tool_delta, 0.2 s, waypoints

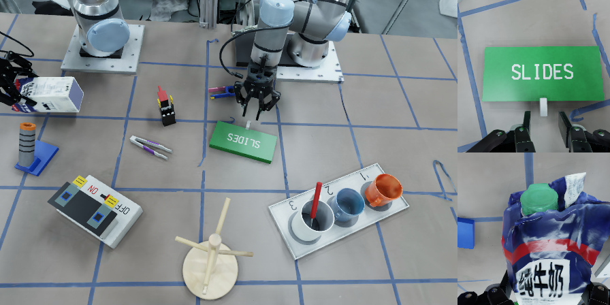R -484 677 570, 61 79 4, -1 -5 100, 76. L 125 706 555, -7 96 -27, -96 0 27, 37. Camera 772, 7 86 51, 100 -8 0

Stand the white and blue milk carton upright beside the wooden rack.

R497501496500500500459 L500500500500500500499
